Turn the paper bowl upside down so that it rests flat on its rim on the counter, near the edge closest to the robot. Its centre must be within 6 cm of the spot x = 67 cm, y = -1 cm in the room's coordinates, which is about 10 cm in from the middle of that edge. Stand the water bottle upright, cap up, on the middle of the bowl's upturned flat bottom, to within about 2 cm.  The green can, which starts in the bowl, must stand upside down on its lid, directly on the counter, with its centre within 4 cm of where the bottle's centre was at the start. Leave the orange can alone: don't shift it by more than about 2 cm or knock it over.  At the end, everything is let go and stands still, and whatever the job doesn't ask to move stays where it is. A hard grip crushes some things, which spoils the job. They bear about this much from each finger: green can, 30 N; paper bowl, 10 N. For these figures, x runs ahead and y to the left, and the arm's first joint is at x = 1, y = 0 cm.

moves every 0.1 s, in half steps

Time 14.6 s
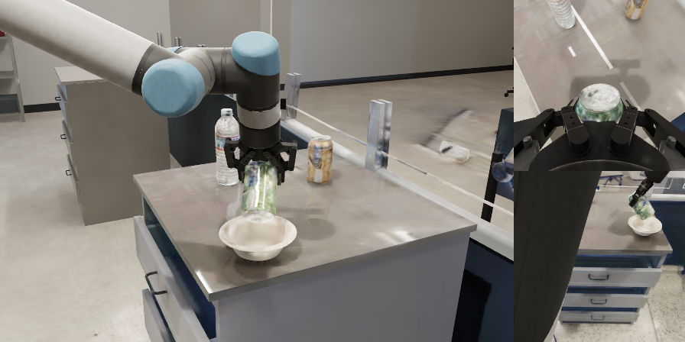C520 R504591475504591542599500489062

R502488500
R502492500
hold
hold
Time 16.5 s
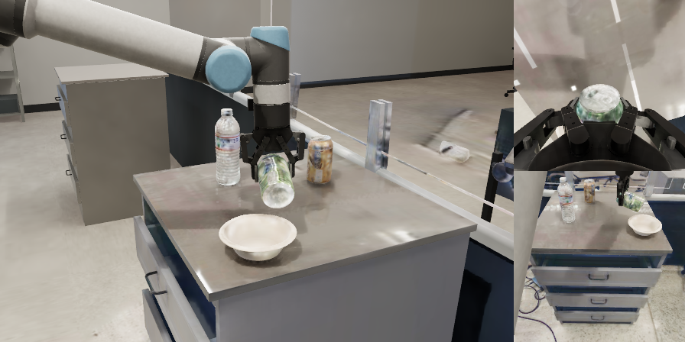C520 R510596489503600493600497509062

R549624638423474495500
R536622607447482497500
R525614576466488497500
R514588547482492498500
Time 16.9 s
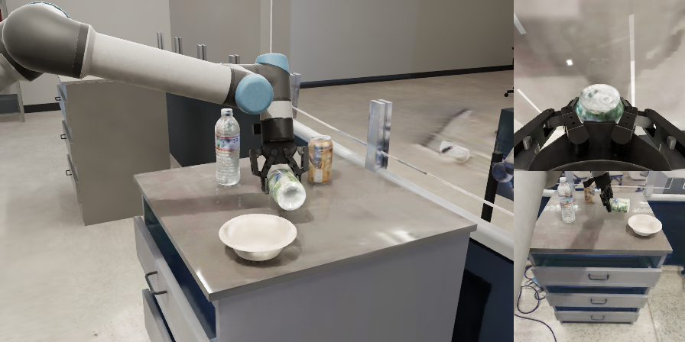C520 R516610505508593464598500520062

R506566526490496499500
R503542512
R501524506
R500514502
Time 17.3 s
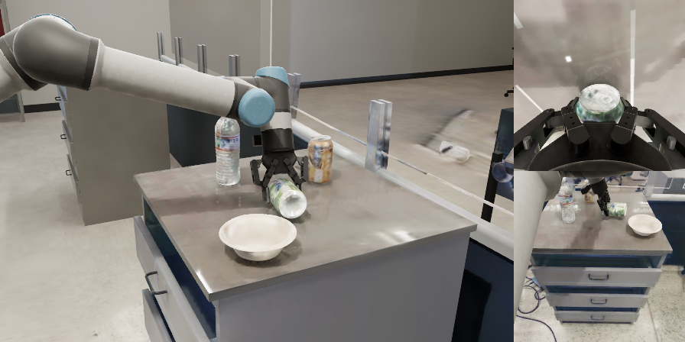C520 R517617508509591460598500521062

R500508500
R500506500
R500504500
R500504500
R500504500
R500504500
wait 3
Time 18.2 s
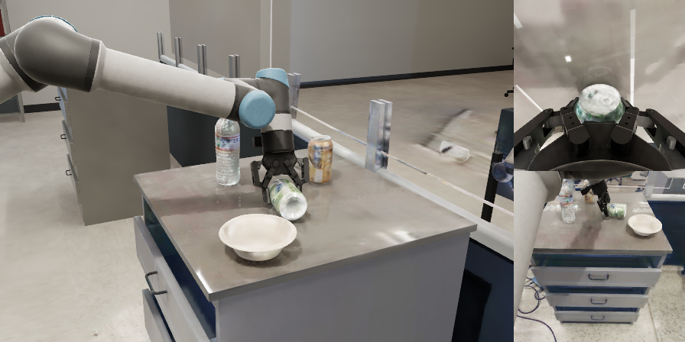C520 R517618508509591460598500521062

hold
hold
hold
hold
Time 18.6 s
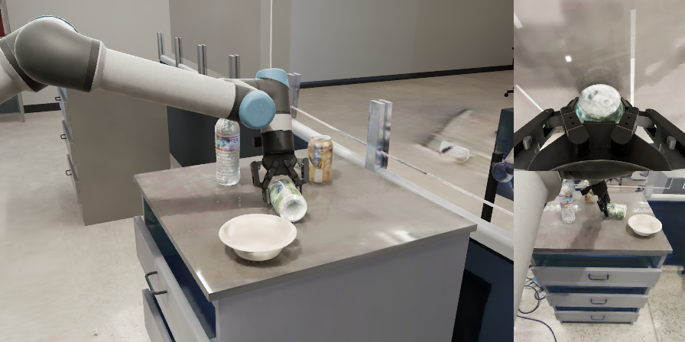C520 R517618508509591460598500521062

R498498500500500500522
R500498500500500500522
R493462513502500500522
R488424523502502498522
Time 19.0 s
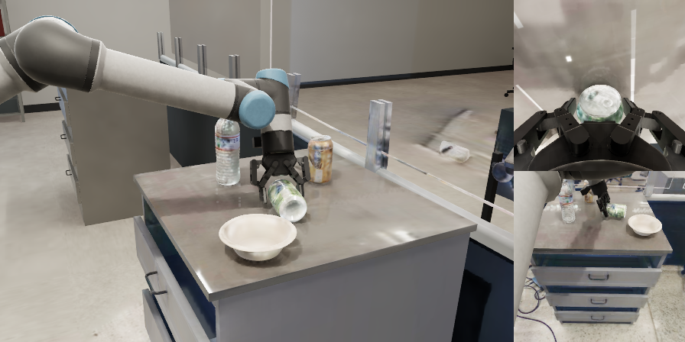C520 R516617508508591460598500521081

R468394507507508489508
R451372486512516479500
R424380435521526464500
R400396393530534451500
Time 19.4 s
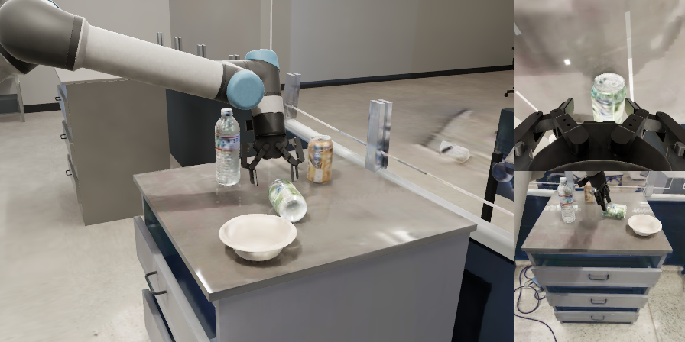C520 R512607508511592462598495517085

R382420354535542441460
R368440329538546436460
R361462318540550432460
R358478312540550432490
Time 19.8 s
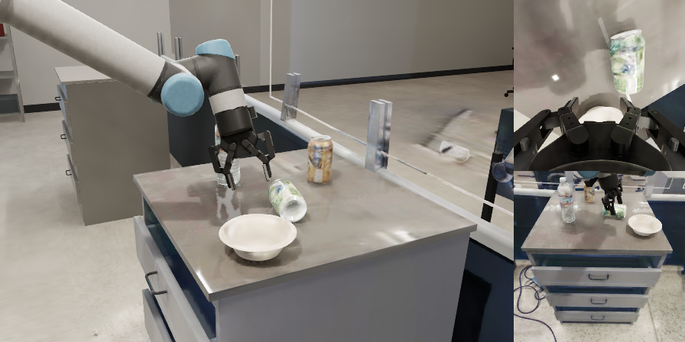C520 R498600491527592473596471498069

R374494329537546438460
R392506347531540445471
R423510387522528460481
R451510422515520470482
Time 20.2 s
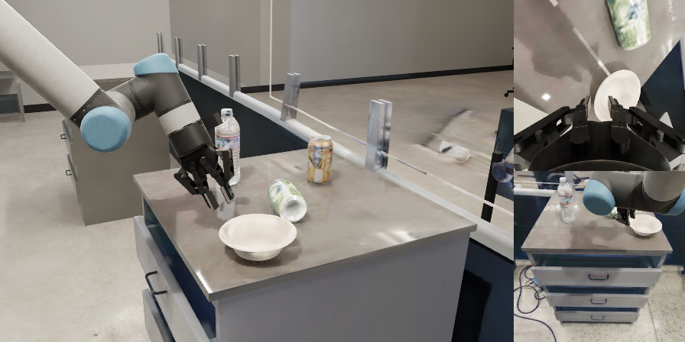C520 R483601470545587479583450474028

R474504452509512483500
R487498473505506489500
R497492484503504494500
R499490490
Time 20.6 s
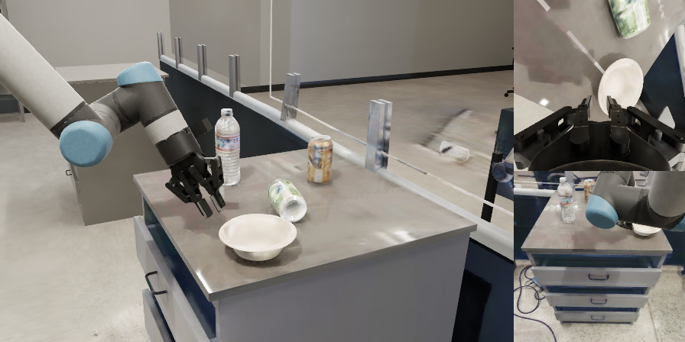C520 R480603466549585480580447470026

R501488494
R504488496
R504488496
R502490498
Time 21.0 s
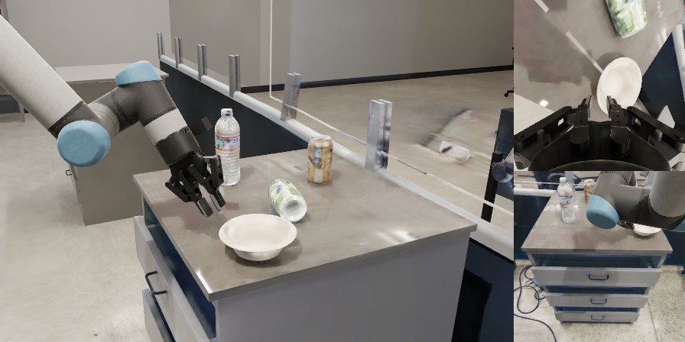C520 R480602465550585480579447469026

R502494498
hold
hold
hold
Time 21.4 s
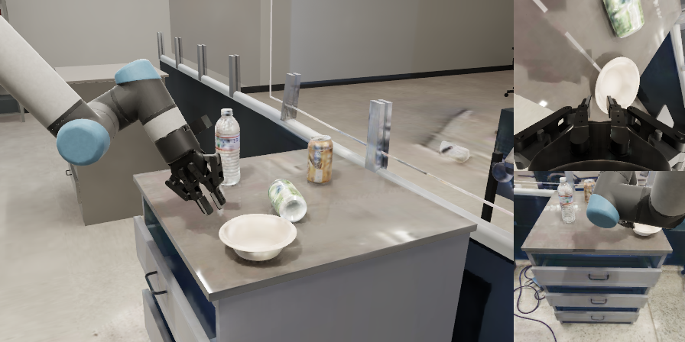C520 R481601465550584480578446469026

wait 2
R518532498
R538562495
R547578490
R553586487
R543574488
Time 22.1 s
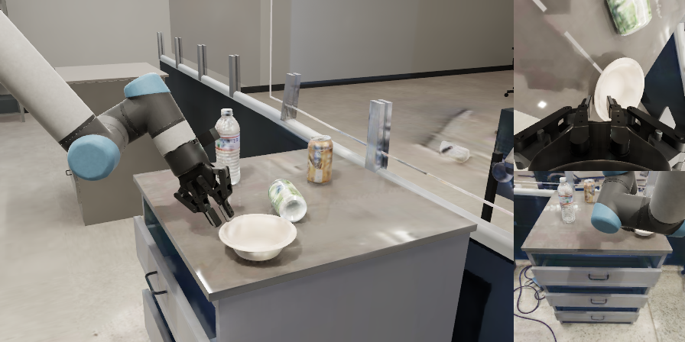C520 R485607464550584480578446469026

R535562489
R523544492
R518532494
R510522497
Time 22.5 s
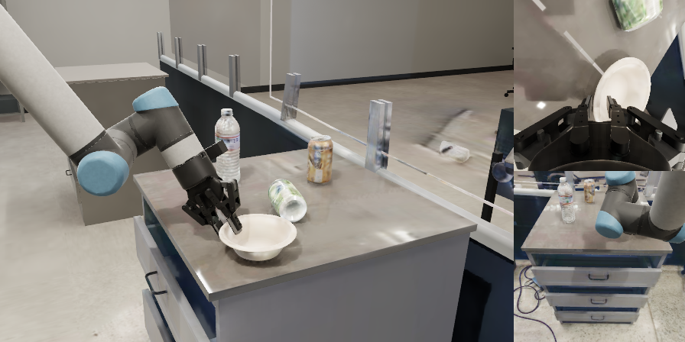C520 R489614463550584480578446469026

R506516497
R504512500
R502508500
R502506500
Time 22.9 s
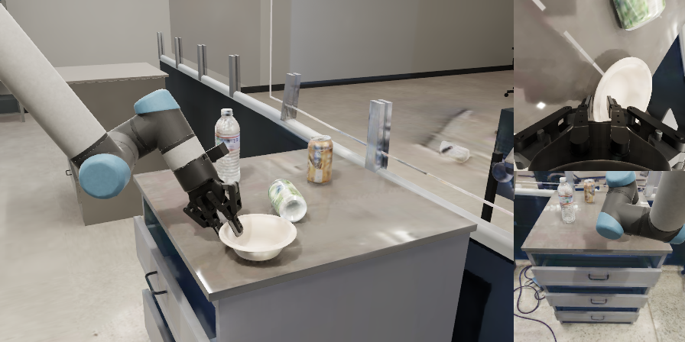C520 R489615463550584480578446469026

R502506500
R500506500
R500504500
hold
hold
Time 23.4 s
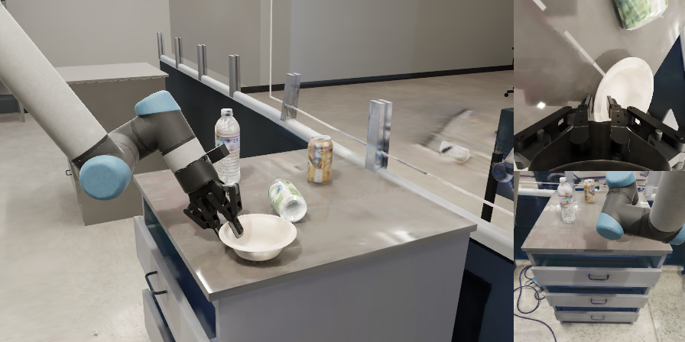C520 R489616463550584480579446469026

hold
R500498500500500500483
R500498500500500500483
R500498500500500500483
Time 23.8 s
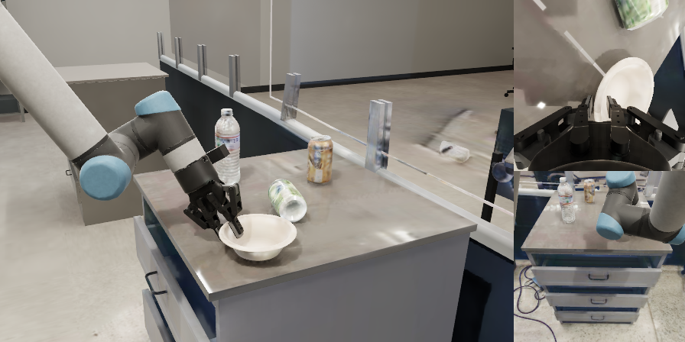C520 R489616463550584480579447469019

hold
hold
hold
R500464500
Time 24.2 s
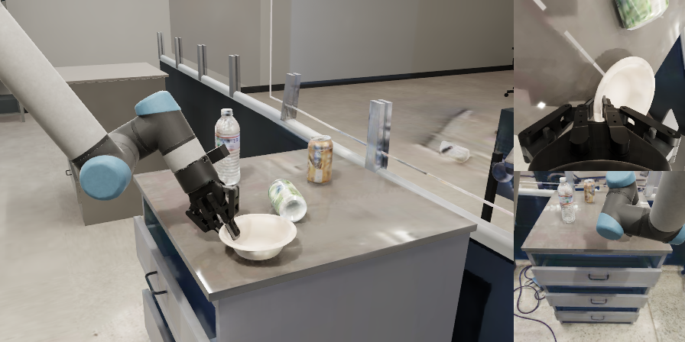C520 R489616463550585480579447469009

R500428500
R500416500
R500416500
R502438500
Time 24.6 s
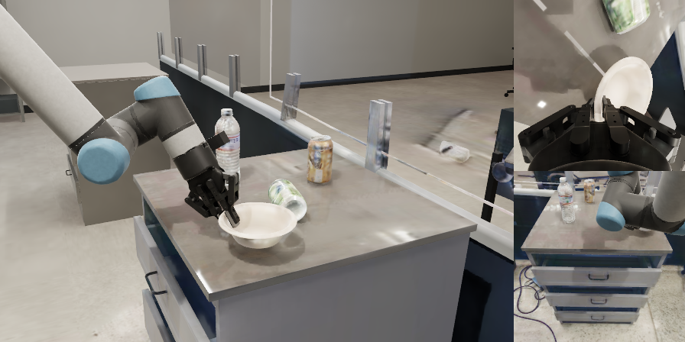C520 R489608463549585480579447469009

R502458500
R502476500
R502484500
R502490500
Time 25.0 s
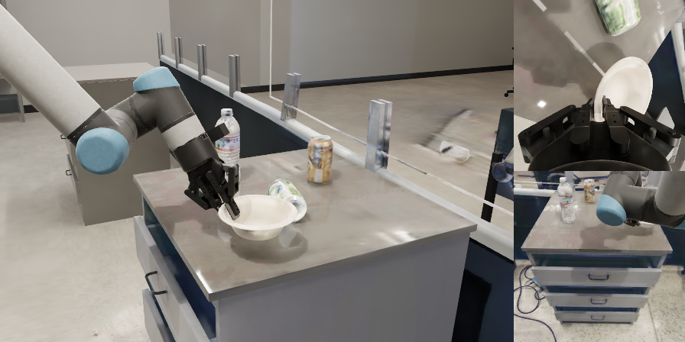C520 R489604463549585480579447469009

R500492500
R500496500
hold
hold
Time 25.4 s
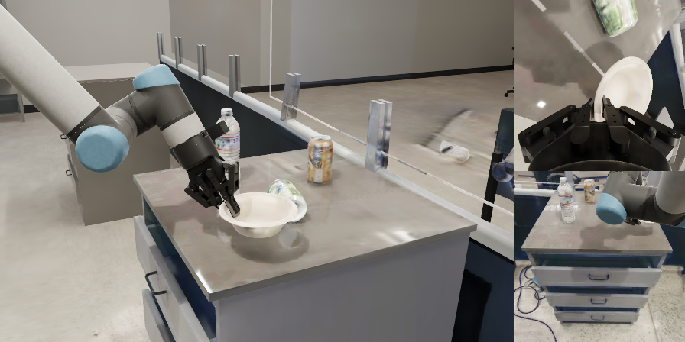C520 R489603463550584480579446469009

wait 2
R496494520525518486500
R490486539550536473500
R487478557575554459500
R484470570590564452500
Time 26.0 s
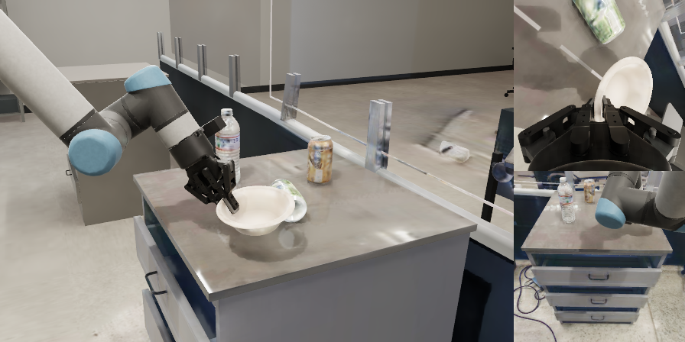C520 R489602467556582488568446451009

R481466576600570447500
R481462578604574446500
R479462580606574446500
R477466580608574446500
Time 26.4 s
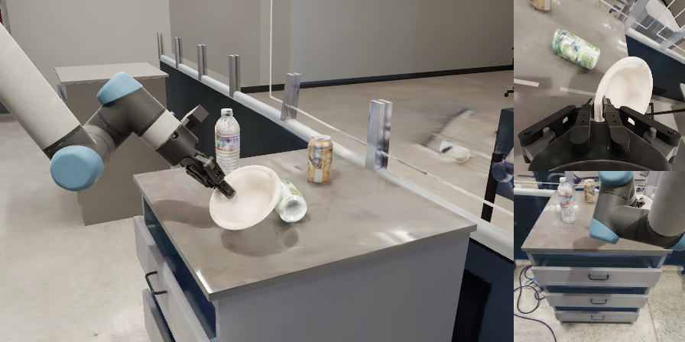C520 R487597476572569500536462415009

R477468580610568454500
R475470581615562459500
R475472579622550473500
R475474579629538484500
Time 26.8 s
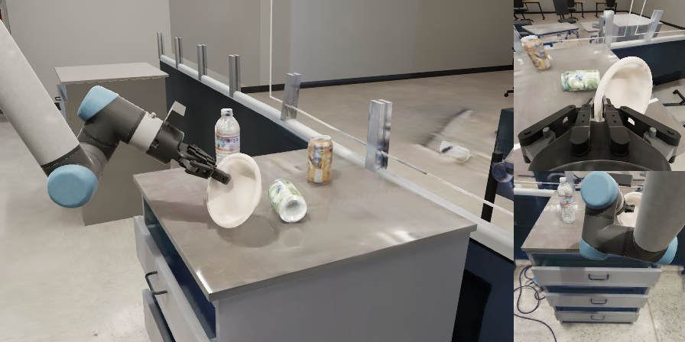C520 R485592485585552508507504400009

R477476578634526492500
R477476578638518497500
R479476576641514499500
R479476574641512501500
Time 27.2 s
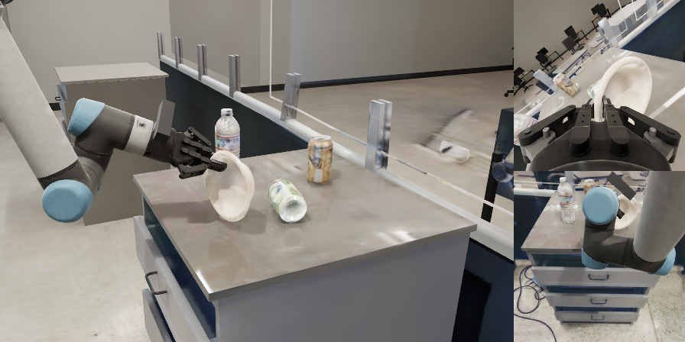C520 R482588495588539526499557418009

R478476572641510501500
R478474570641508501500
R480484564631508500500
R481494560620506499500
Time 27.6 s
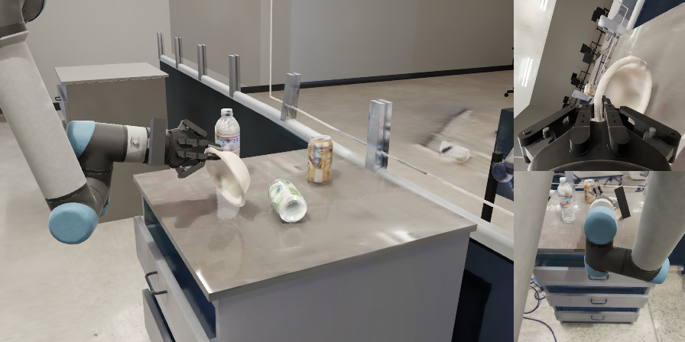C520 R480584503590519539497593463009

R484516548592504500500
R487532535568502500500
R490538523542502500500
R493536515524500502500
